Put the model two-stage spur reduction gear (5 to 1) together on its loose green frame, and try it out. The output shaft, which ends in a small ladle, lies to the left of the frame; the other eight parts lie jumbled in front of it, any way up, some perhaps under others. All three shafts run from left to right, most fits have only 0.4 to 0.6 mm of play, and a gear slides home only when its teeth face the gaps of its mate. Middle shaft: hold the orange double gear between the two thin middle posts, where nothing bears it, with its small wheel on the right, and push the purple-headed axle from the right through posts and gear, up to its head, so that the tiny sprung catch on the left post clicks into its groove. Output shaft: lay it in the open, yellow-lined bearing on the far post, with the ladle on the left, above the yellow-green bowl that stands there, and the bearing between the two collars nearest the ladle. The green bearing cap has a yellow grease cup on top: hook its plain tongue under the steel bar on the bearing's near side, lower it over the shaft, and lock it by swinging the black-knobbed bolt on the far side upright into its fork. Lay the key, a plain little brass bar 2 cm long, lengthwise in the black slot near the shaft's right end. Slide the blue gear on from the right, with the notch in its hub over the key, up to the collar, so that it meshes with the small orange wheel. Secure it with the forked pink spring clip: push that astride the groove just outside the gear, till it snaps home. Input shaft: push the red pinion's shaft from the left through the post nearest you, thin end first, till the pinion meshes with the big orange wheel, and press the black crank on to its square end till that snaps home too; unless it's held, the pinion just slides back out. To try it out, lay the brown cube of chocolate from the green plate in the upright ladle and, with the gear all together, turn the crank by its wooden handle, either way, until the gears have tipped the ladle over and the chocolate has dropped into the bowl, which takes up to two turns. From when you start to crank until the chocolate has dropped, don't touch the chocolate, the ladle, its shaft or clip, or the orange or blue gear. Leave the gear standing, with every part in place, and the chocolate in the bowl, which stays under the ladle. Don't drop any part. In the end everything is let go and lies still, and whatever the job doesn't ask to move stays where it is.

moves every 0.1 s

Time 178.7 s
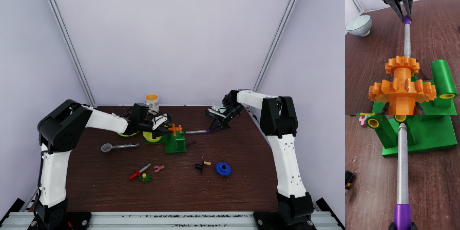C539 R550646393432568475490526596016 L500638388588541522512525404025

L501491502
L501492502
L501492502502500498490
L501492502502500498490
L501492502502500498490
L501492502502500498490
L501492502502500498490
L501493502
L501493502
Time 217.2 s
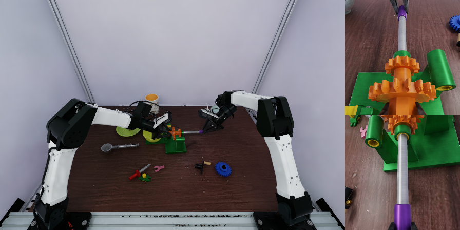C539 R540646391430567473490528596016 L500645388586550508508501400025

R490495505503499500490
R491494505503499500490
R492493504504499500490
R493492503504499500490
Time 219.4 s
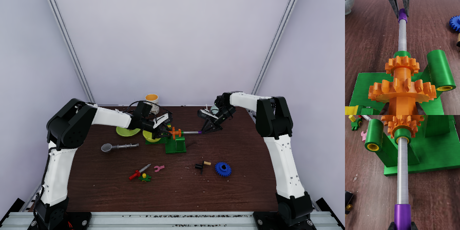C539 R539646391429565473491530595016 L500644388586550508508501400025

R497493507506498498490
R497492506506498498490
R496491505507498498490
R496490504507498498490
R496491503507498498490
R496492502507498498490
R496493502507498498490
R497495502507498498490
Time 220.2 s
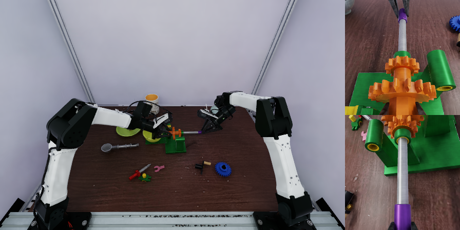C539 R539646391429565472491530595016 L500644388586550508508501400025

R497496501506498498490
R497496501506498498490
R497496501506498498490
R497496501506498498490
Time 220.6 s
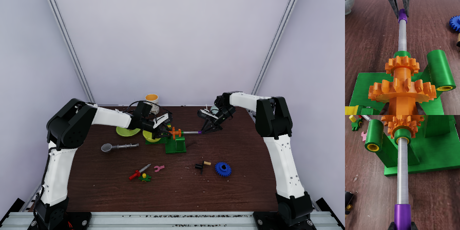C539 R539646391429564472491530595016 L500644388586550508508501400025

R497496501506498497490
R497495501506498497490
R497495501506498497490
R497496501506498497490
R497496501505498497490
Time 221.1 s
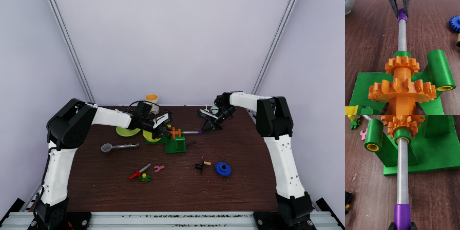C539 R539646391430566474490527596016 L500644388586550508508501400025

R498497501504499498490
R500497500
R502498500
R503499499
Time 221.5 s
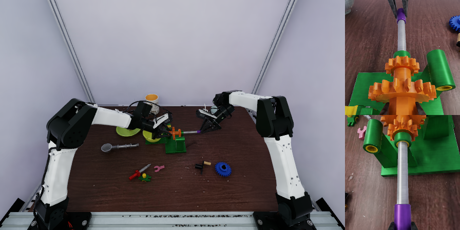C539 R538645391431568475489524596016 L500645388586550508508501400025

R503499499
R502499499
R502499499
R502499499
R502499500
R502499500
R502499500
R500499500
R497500501
R492500501499501500490
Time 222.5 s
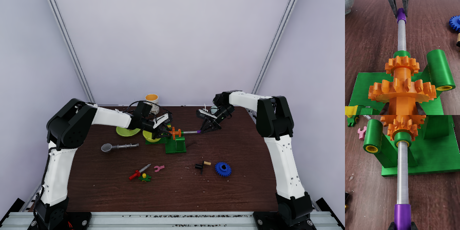C539 R538645391431568475490525596016 L500645388586550508508501400025

R487500501
R481500500
R476500500
R472501500
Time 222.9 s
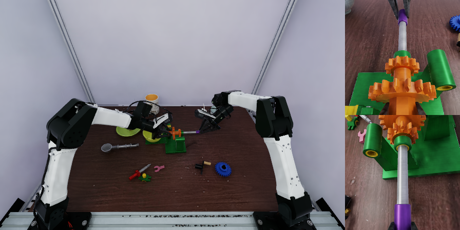C539 R536645391431568475492527596016 L500645388586550508509501400025

R471501501502499500490
R471501500
R467501500503498501490
R467502500503498501490
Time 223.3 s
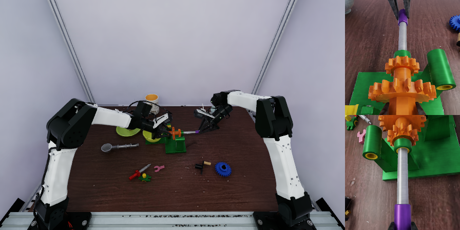C539 R535645390432569475492527596016 L500645388586550508508501400025

R466502500503498502490
R466502499502498502490
R466502499502498502490
R465502499502498502490
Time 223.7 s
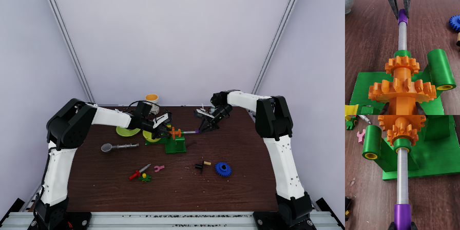C539 R535645390432569475493528596016 L499645388586550508508501400025

R464501499502498503490
R461501498502498503490
R458501498502498504490
R455500498502497504490
R453500498502497505490
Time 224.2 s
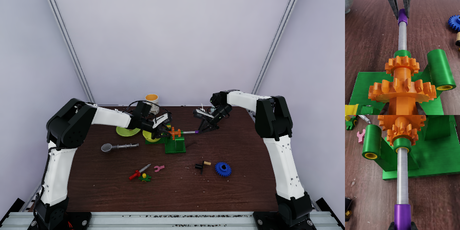C539 R535645390433570475493528596015 L499645387586550507508501400025

R451500498503497505490 L501499502
R450500497502497506490 L502499502
R449500497502497507490 L502499502
R448500497503496507490 L502499502
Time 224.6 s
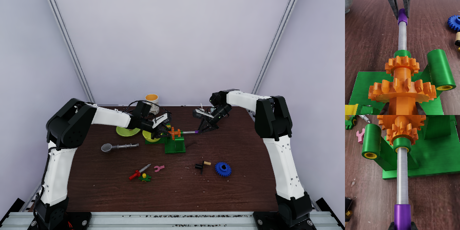C539 R535645390434571475494528596015 L499645387586550507508500400025

R449500497503496507490 L502499502
R449500497503496507490 L502499502
R449500497503496508490 L502499502
R449500497503496508490 L502499502
R449500497503496508490 L502499502
R449500497503496508490 L502499502
R449500497503496508490 L502499502
R449500497503496508490 L502499502
R449500497503496508490 L502499502
R449500497503496508490 L502499502
R449500497503496508490 L502499502
R449500497503496508490 L502499502
R449500497503496508490 L502499502
R449500497503496508490 L502499502
R449500497503496508490 L502499502
R449500497503496508490 L502499502
R449500497503496508490 L502499502
R500500500500500500490 L502499502
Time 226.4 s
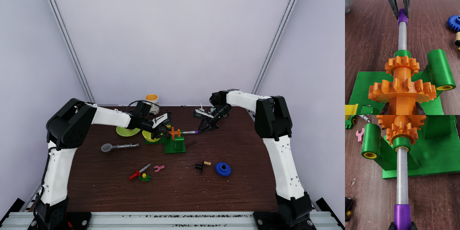C539 R535645390434571475494529596015 L499645387586550507508500400025

L502499502
R497500499 L502499502
R495500500 L501499502
R495500500 L501499502
R495500500 L501499502
R496500501 L501499502
R498500501501499502490 L501499502
R500500502502499503490 L501499501
R503500502502498503490 L501499501
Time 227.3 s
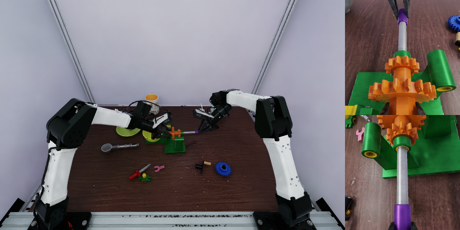C539 R535645390434571475494528596015 L499645387586550507508500400025

R505501503502498504490 L501499501
R508501504502498505490 L501499501
R510502504503498505490 L501499501
R513502504502498506490 L501499501
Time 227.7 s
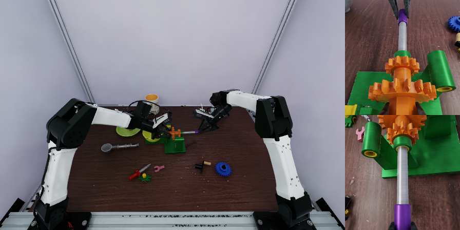C539 R535645390434571475492526596015 L499645387586550507508499400025

R513502504502498506490 L501499501
R515501504502498505490 L501499502
R515501504501498505490 L500499502
R514501503501499504490
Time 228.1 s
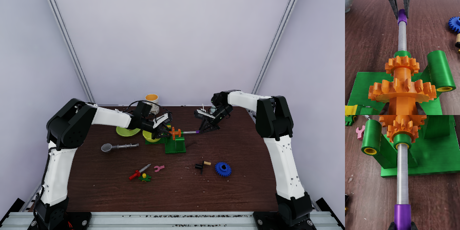C539 R536645391433570476491525596015 L500645387586550507509499400025

R512501503500499504490
R510501502500499504490
R509501502500499504490
R509501502500499504490
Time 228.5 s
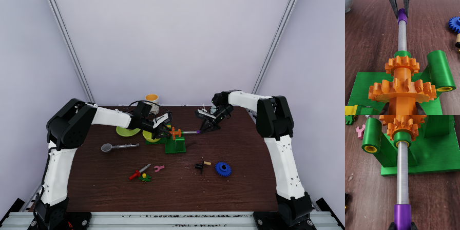C539 R537645391433570476490524597015 L500645387586550507509499400025

R509501502500499504490
R508501502500500503490
R505501501499500503490
hold
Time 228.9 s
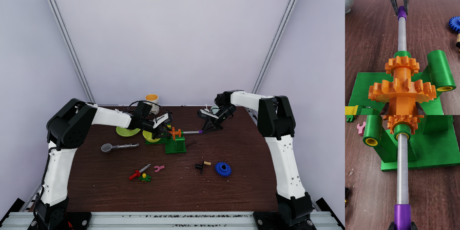C539 R540646391432569476490524597016 L500645387586550508509500400025

R497500501
R496500500
R496500500
R496499500
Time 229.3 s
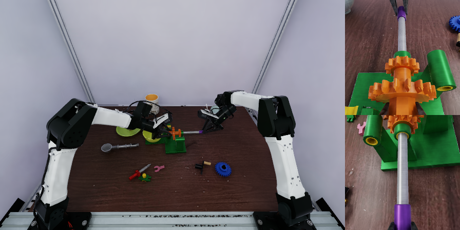C539 R540646391432569476489524597016 L500645387586550508508501400025

R496499500
R496499501
R497498502
R498498502
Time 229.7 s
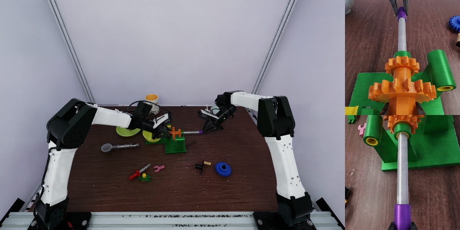C539 R540646391431568475490525596016 L500645387586550508508501400025

R498498502
R498498502
R498498502
R498498502
R498498502
R498498502
R498498502
R500499501501500498490
R501499500500500497490
R501499500500499497490
R501498501501499497490
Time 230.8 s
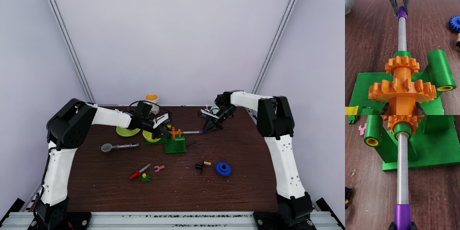C539 R540646391432568474490527596016 L500645387586550508508501400025

R501499501501499497490
R501499501502499498490
hold
hold
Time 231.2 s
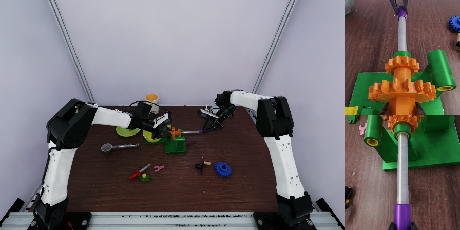C539 R540646391432569474490527596016 L500645387586550508508501400025

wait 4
R500500501
hold
R498500501
R496499501
R494499501
R493499502
R492499502
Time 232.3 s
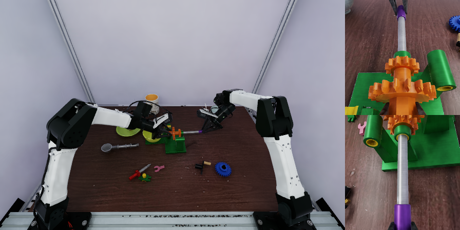C539 R540645391434570474489525596016 L500645387586550508508501400025

R491500502500501501490
R489500502
R489500502499501503490
R488500502499501503490
